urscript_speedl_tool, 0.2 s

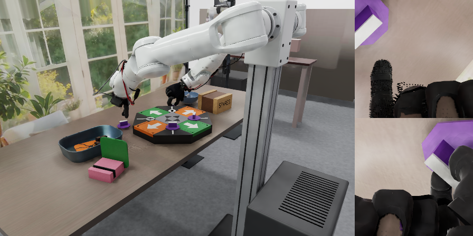R -26 522 1463, 0 100 1, 100 0 3, 9, tips 0 -144 190, 7 -147 179, 0 -131 118, 8 -123 102, 20 -127 101. L -261 483 1213, 6 99 -12, -44 13 89, 34, tips -34 139 191, -17 172 186, -19 132 96, -3 134 89, 8 132 78. Camera 550, 0 38 92, 100 0 0

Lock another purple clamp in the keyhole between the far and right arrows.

speedl(in_tool([-0.001, -0.001, -0.008, 0.00, 0.00, 0.00]), a=5) # right
rq_move(255) # right
set_thumb([0.000, 0.000, 0.000]) # right
set_index([0.000, 0.000, 0.000]) # right
set_middle([0.000, 0.000, 0.000]) # right
set_ring([0.000, 0.000, 0.000]) # right
set_little([0.000, 0.000, 0.000]) # right
speedl(in_tool([0.000, 0.000, 0.000, 0.00, 0.00, 0.00]), a=5) # left
rq_move(153) # left
set_thumb([0.000, 0.000, 0.000]) # left
set_index([0.000, 0.000, 0.000]) # left
set_middle([0.000, 0.000, 0.000]) # left
set_ring([0.000, 0.000, 0.000]) # left
set_little([0.000, 0.000, 0.000]) # left
